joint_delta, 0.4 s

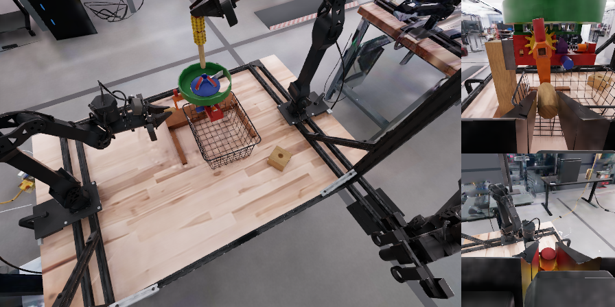R joints -9 85 120 -57 8 2, 87 -78 494, 27 88 -38, 96 -29 2, 15. L joints 28 90 27 58 30 3, 109 62 180, -4 -99 -9, -100 4 -2, 19. Camera -445 102 774, 44 -23 -87, -46 -89 1

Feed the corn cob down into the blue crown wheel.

R501462406559502500485 L500500500500500500481
